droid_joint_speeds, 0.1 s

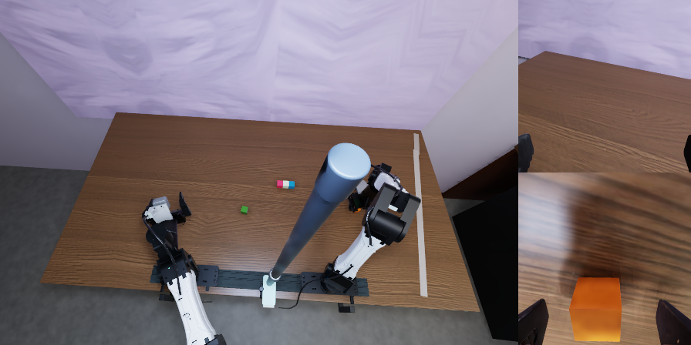R joints -27 114 71 -47 0 -40, 308 -401 27, -2 1 -100, 24 -97 -1, 64. L joints 30 4 4 -8 14 -1, 223 336 206, 95 29 -11, 29 -95 7, 96. Camera -100 18 1009, 49 1 -87, 5 -100 2

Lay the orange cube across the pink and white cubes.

[-0.02, -0.03, -0.04, 0.04, -0.01, -0.03, 0.43, 0.00, 0.00, 0.00, 0.00, 0.00, 0.00, 0.00]
